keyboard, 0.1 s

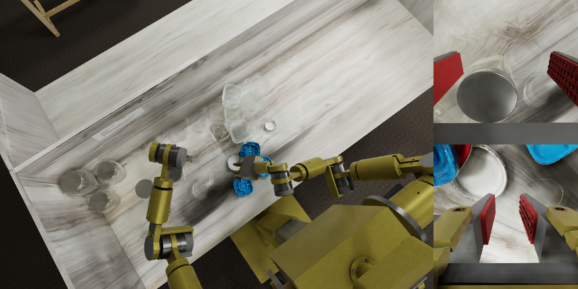R 84 1169 143, -36 93 10, -33 -2 -94, 26. L -176 1105 176, 4 99 10, 100 -4 -3, 82. Camera 1257, 0 98 22, 100 0 0

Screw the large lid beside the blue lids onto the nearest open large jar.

R> d1 f3 w1 l1 L> d20 r5 w13 i3 e1
